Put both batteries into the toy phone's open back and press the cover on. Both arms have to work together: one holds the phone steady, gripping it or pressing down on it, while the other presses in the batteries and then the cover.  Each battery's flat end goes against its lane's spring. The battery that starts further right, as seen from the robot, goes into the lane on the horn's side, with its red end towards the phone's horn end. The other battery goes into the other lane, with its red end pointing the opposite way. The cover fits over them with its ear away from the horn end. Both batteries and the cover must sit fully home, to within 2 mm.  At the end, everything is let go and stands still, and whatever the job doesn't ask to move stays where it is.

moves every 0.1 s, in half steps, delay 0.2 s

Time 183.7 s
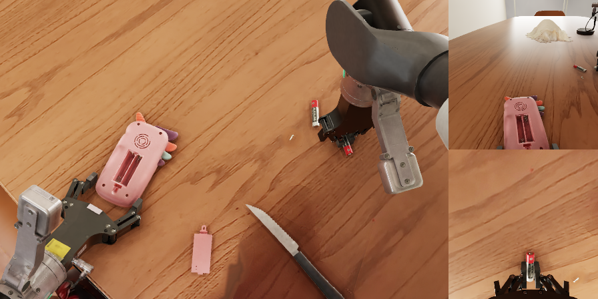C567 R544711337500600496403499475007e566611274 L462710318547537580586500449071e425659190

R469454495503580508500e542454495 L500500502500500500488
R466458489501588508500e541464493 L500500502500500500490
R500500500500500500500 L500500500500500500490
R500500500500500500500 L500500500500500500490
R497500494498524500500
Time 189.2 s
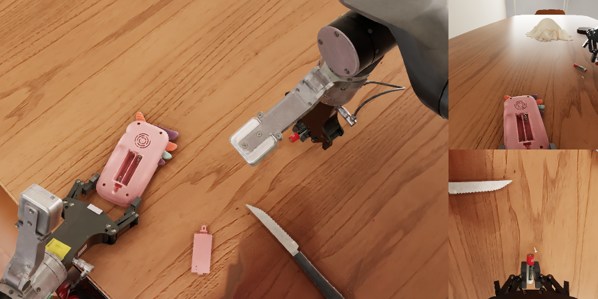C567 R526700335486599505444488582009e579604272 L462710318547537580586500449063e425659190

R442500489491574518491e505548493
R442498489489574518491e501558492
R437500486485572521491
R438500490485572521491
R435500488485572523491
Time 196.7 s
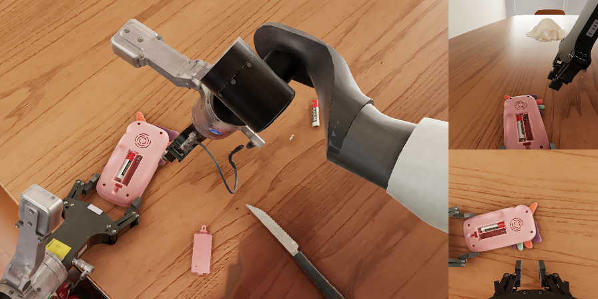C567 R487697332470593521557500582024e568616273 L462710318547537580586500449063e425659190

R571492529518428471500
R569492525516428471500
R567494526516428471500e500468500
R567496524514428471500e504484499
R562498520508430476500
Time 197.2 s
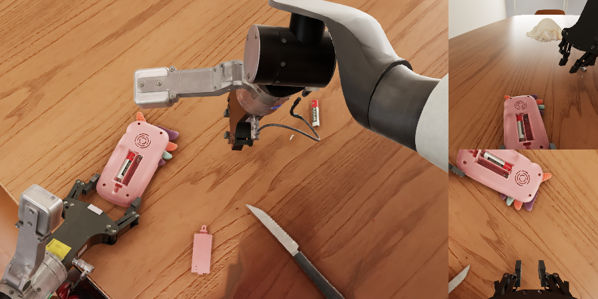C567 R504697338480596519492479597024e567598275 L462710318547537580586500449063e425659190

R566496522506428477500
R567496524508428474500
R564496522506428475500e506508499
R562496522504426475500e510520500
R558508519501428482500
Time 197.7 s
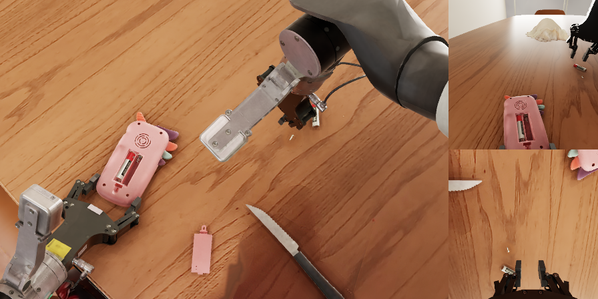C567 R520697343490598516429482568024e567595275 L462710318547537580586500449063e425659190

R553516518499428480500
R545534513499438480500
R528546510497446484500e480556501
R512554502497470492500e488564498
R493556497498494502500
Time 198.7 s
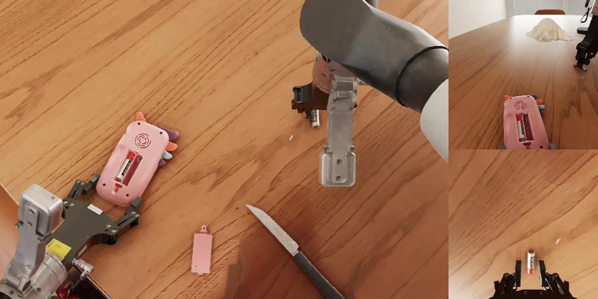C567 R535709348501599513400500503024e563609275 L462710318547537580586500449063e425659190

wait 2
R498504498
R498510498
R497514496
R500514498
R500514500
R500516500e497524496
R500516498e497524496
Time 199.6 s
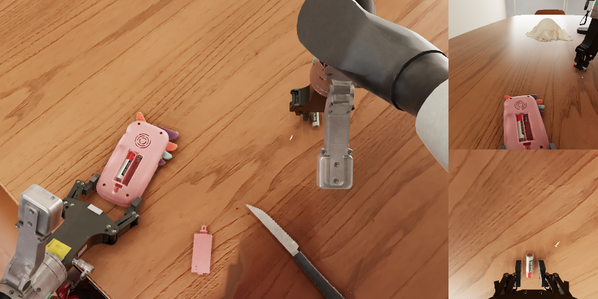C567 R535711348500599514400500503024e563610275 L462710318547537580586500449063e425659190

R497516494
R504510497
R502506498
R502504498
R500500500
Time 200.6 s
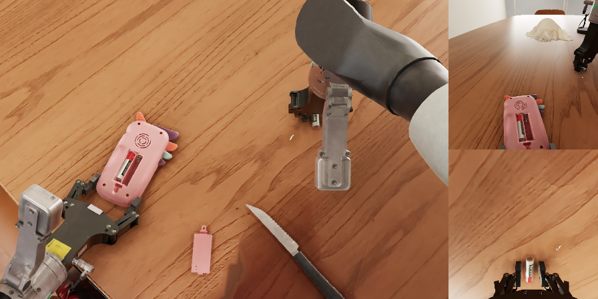C567 R535713348501599514400500503024e562613274 L462710318547537580586500449063e425659190

R500496500500500500476
R500496500500500500486
R502498500500500500491
R502498500500500500491
R502498502500500500491
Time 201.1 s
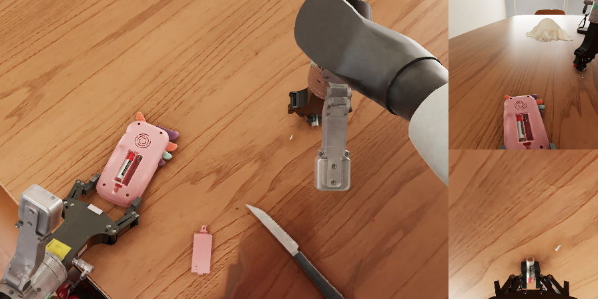C567 R534713348501599513400500503009e562613274 L462710318547537580586500449063e425659190

R502482502502506502491
R502464502503512504491
R494452499502536512491
R488448498501560518491
R474456492499570520491e549500490
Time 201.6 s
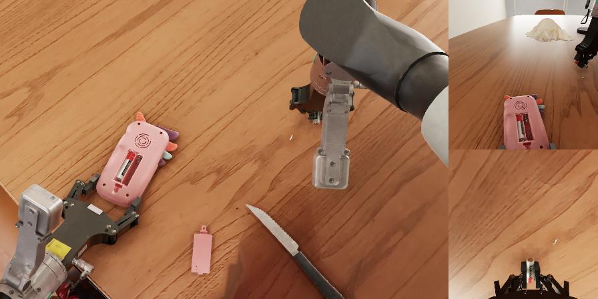C567 R534709348499599514401498512009e566611274 L462710318547537580586500449063e425659190

R464464488500572522491e543510489
R446482478496572527491
R446492478496570523491
R444498479494570523491
R444500477492570524491
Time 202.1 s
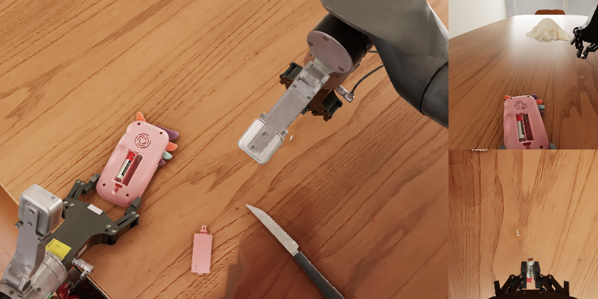C567 R526700346491598517430481569009e575610272 L462710318547537580586500449063e425659190

R446500478490570524491
R444500477490570526491
R444500479490570526491
R446502476488568526491
R444502477484568527491
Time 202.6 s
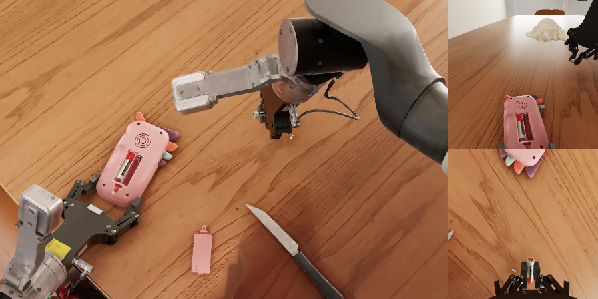C567 R513699341482596519491479597009e576617271 L462710318547537580586500449063e425659190

R439502475482568527491
R437500476482568527491
R437500472480568529491
R434502470478568530491
R444500479476578526491
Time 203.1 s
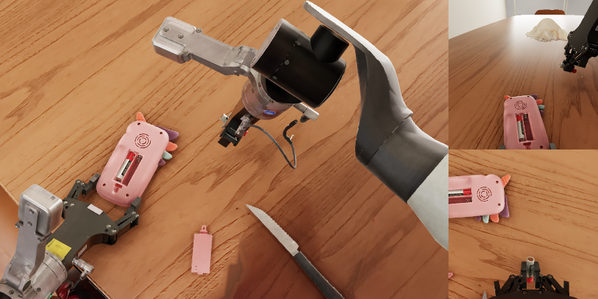C567 R500699337473594521553496585009e572632266 L462710318547537580586500449063e425659190

R439502471468590529491
R431504460461598535491e431594446
R425506451454604540491e425592439
R425508447448608543491e427584439
R428510441444606543491e430570442
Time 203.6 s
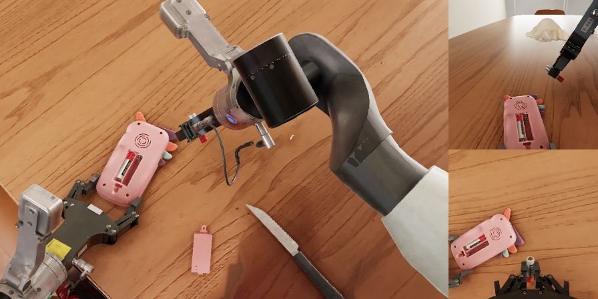C567 R488697336465590527583517552009e566641262 L462710318547537580586500449063e425659190

R430512440444596541491e439556449
R426512453466558528491
R429510471482534517491
R444522477491514509491e491494508
R470538487e504488512
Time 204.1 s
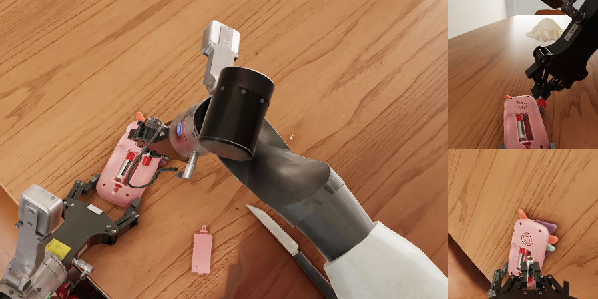C567 R472698328456586525584549477009e553653252 L462710318547537580586500449063e425659190

R495528497
R502512498
hold
hold
hold
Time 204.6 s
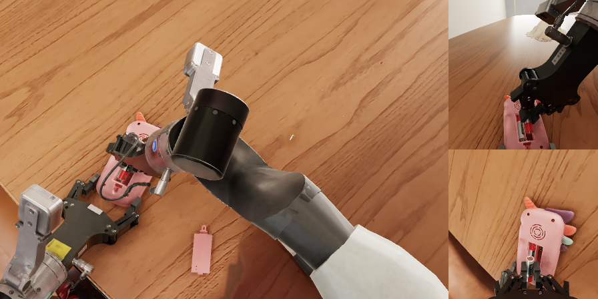C567 R466703325455586524582551473009e552652253 L462710318547537580586500449063e425659190

R502514502500502498491
R504526501500504500491
R502520498
R501510496e509494507
R502502500500500498514e514486514
R507496503502500498510
R505490503500500498508
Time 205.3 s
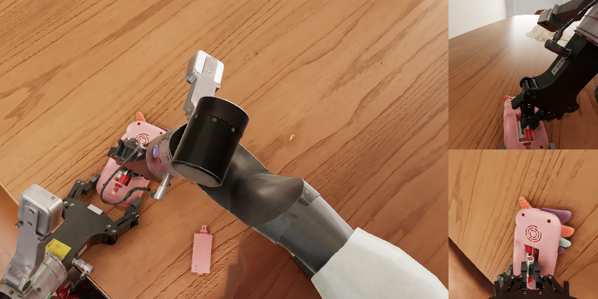C567 R466706325455586525581551471010e553652253 L462710318547537580586500449063e425659190

R506490501
R502494512496508503481e507480519
R498500523493518505481e502476524
R508506523498512498490
R501502508
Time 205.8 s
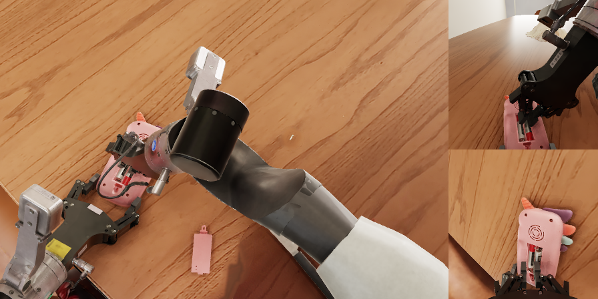C567 R466704326455586524579551466005e554649256 L462710318547537580586500449063e425659190

R496498499
hold
hold
R498506500
R498512498
R500516498
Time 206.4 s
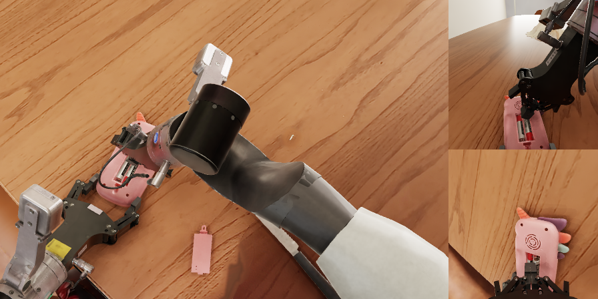C567 R467705328457586526578550464000e554647258 L462710318547537580586500449063e425659190

R500518498
R500516498e505492507
R499514496e506490509
R506514497
R506516499
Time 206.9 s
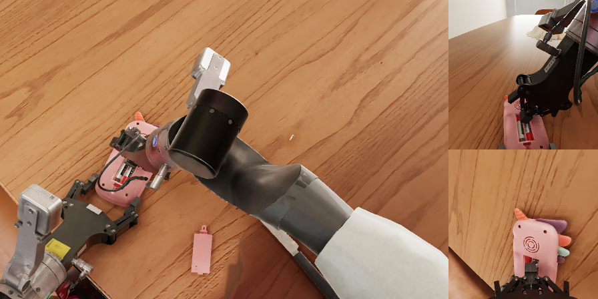C567 R466707328456586526578551464000e554647258 L461710318547538580586500450063e425659190

R506514497
R506514497
R504508497
R504508497
R504506497
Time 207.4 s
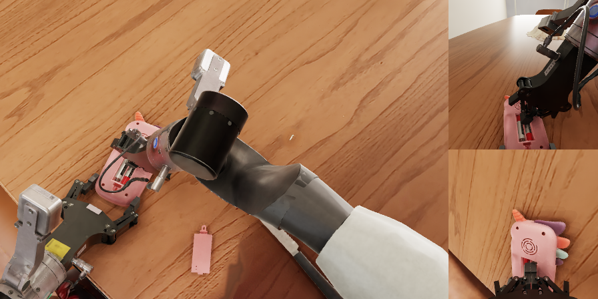C567 R466709328456586526578551464000e555646259 L461710318547538580586500450063e425659190

R504506497
R504508497
R504506497
R504486497
R504466497
R502454500509476491540 L496500503
R506454501517452481540 L492500503
R516462499522438474532 L492500503
R524468500524434474512 L494500503
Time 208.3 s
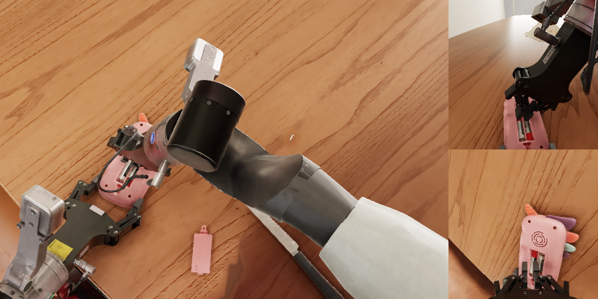C567 R466703327457587523584548475017e556643261 L462710317548537580586500449063e425659190

R534478497522432474500
R539484494520432474500
R541490493519430477500
R541492491519430479500
R543494491517430479500
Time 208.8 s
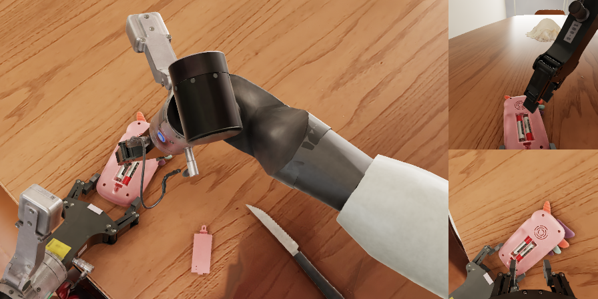C567 R472697325465592516588527538039e559631268 L462710318547537580586500449063e425659190

R542496487515430479500e519414527
R542496485515428479500e513392530
R547496488517426477500
R544496481515424477500
R537496478513424480500
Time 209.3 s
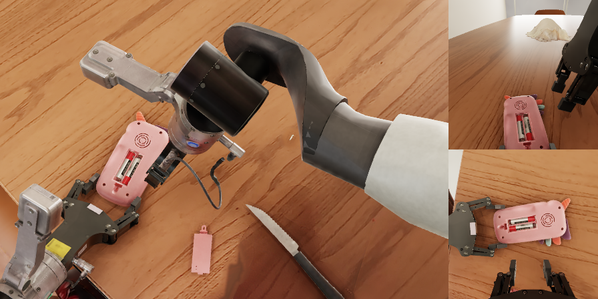C567 R480696321471595509549507587039e563614274 L462710318547537580586500449063e425659190

R530498473510424484500
R530500471508426485500
R525502468508426487500e494474499
R519504465506424489500e498490500
R510506460501426492500
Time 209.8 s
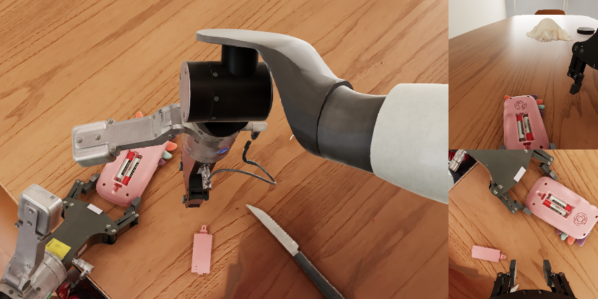C567 R488696314482598502483495598039e560595275 L462710318547537580586500449063e425659190

R510508462501426492500
R510512464501424492500
R511516466499424492500e498522502
R509522470499426494500e500538502
R499528470494428499500
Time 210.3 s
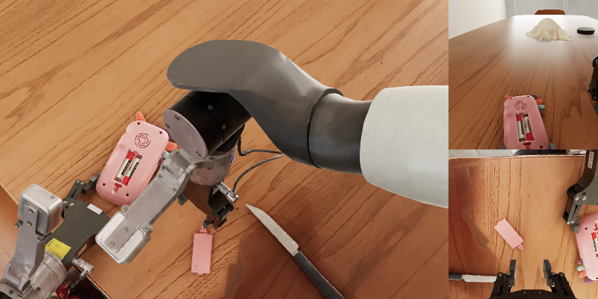C567 R491698305491599494423497564039e557593275 L462710318547537580586500449063e425659190

R502530477494434499500
R502530486494440499500e488548500
R503536491496466499500e498556498
R494542491496490503500
R497528492
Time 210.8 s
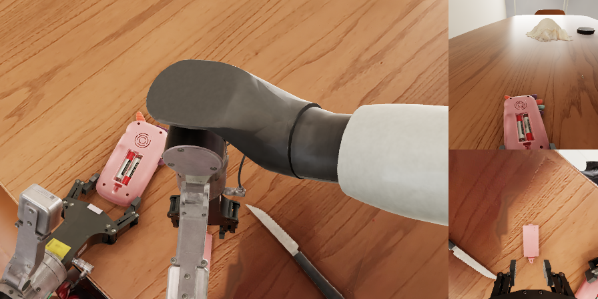C567 R493705301500599489400501509039e555601276 L462710318547537580586500449063e425659190

R497510494
R498502498
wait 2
R496508499
R495516497
R497520494
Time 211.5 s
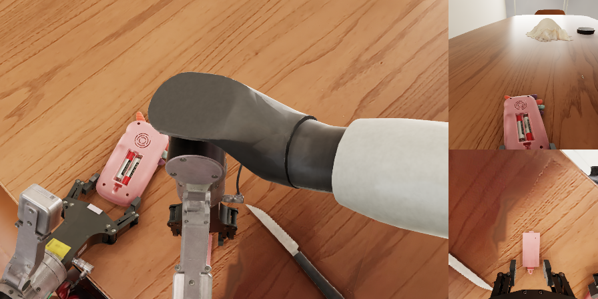C567 R493709300499599488400500507039e555607275 L462710318547537580586500449063e425659190

R497520496
R498512498
R498504498
hold
hold
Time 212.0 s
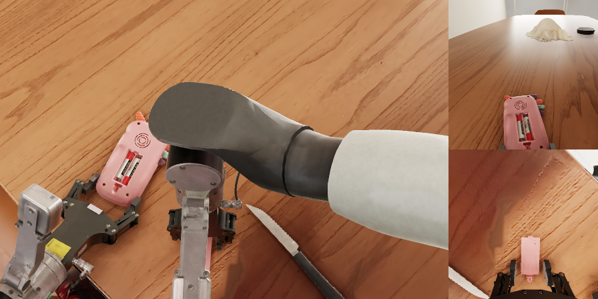C567 R492713299499599487400500507039e555611275 L462710318547537580586500449063e425659190

hold
hold
R500500500500502500474
R500502500500502500474
R500502500500500500482
R500500500500500500490
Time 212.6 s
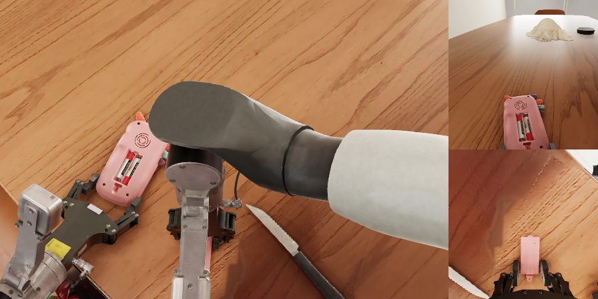C567 R492713299499599487400500507027e555611275 L462710318547537580586500449063e425659190

R500500500500500500490
R500500498500500500490
R500486500500508500490
R500470500502514500490
R500462502504540499490
R500464502506564501490
R501466504505572503490e548498498
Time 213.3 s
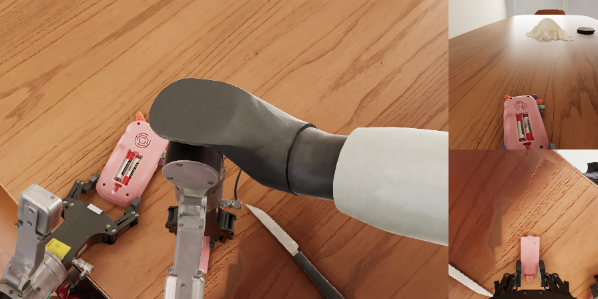C567 R492710299498599488402500517023e557610275 L462710318547537580586500449063e425659190

R499466504505574503490e546502497
R495468505501576506490
R491470508501576508490
R490474516501576508490
R487478518500574510490
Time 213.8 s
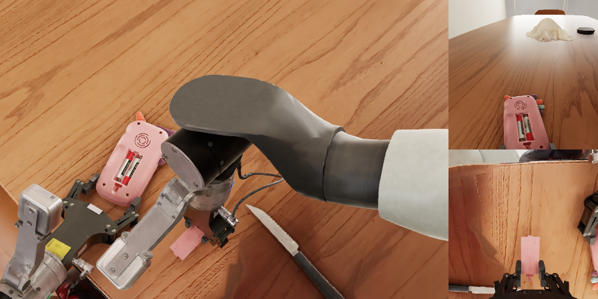C567 R491702301490599496434496575023e566610274 L462710318547537580586500449063e425659190

R485484521498576512490
R485488523496576513490
R481492521492576513490
R479496524492576515490
R479498522491576518490
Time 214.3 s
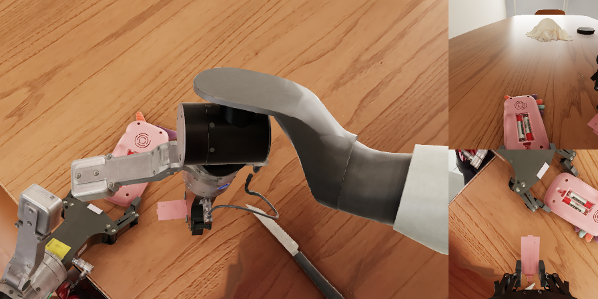C567 R488697307483598506498494600023e571618272 L462710318547537580586500449063e425659190

R485494535492586515490e498492502
R489494542488602516490e496532488
R488496538483614519490
R485500533477622522490e490560477
R484504525470628527490e491554479
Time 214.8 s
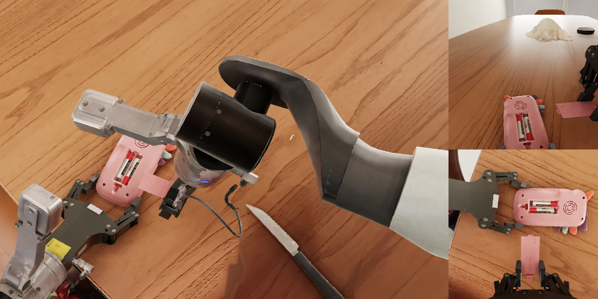C567 R482695312472595512544501590023e570623270 L462710318547537580586500449063e425659190

R491508522464630526490e488554478
R492510513461624524490e484558474
R484512503464604526490e479558473
R470506501474578528490
R466502505480570529490
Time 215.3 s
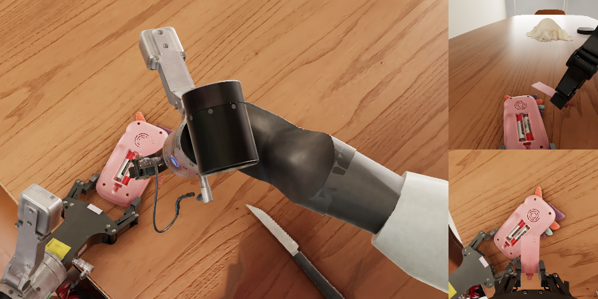C567 R476695319466592522593529523023e567634266 L462710318547537580586500449063e425659190

R466502503480568529490
R458506503482554525490
R452510504485544521490
R461524506492524511490
R472536502497506505490
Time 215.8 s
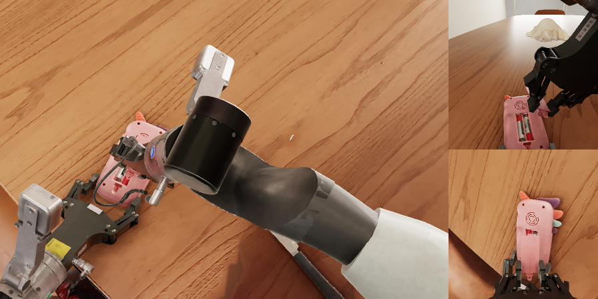C567 R468696321460587529579549463023e561645259 L462710318547537580586500449063e425659190

R490526502
R498510498
hold
hold
R500508498
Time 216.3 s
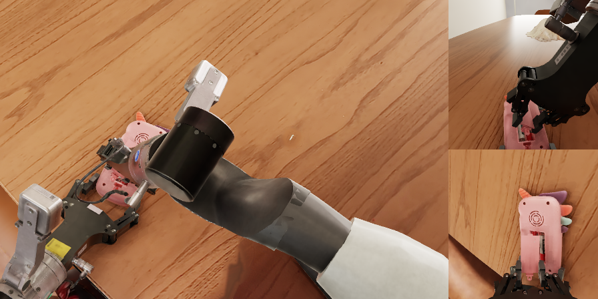C567 R463701322459586529575550456023e556647258 L462710318547537580586500449063e425659190

R499516496
R499520496
R502520498
R500512498
R500506498
R500500500500500500514
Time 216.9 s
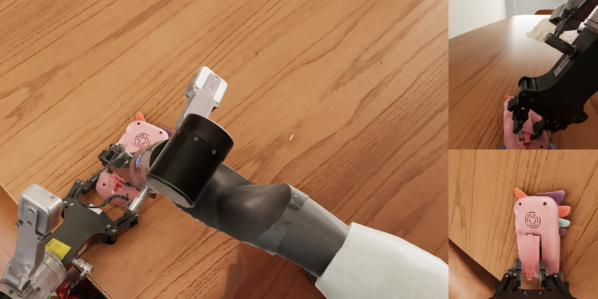C567 R463704321459586529575551457023e556648257 L462710318547537580586500449063e425659190

R500500500500500500511
R500500500500500500508
hold
hold
hold
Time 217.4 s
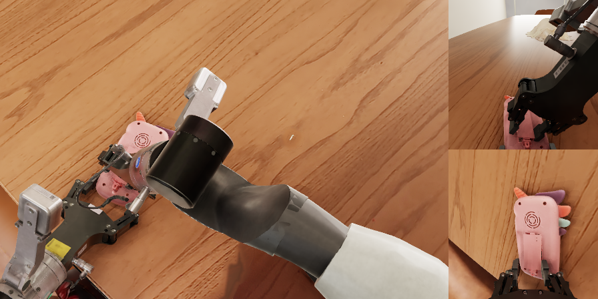C567 R463704321459586530574551457033e556648257 L462710318547538580586500449063e425659190

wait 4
R504496497
R508492497
R506484499
R503478504
R499484518508494497467
